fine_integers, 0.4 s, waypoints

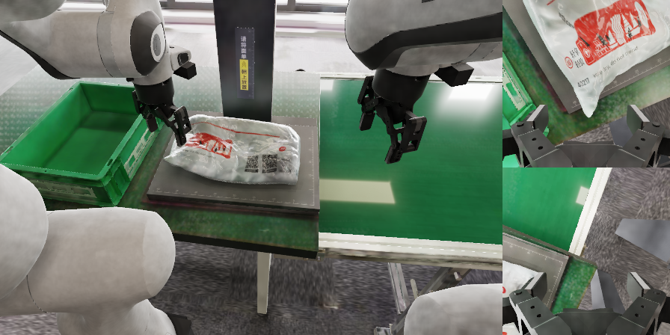R 332 -139 284, 0 0 -100, -91 -42 0, 85. L 384 298 195, 0 0 -100, -41 -91 0, 83. Camera -134 1 671, 68 13 -72, 18 -98 -1
33191,-13940,28391,26470,-16845,-17,8498,38433,29804,19528,-30678,6634,4,8328

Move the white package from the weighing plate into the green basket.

33094,-13936,28406,26470,-16860,-50,8467,38664,29552,16156,-30772,6650,-41,8326
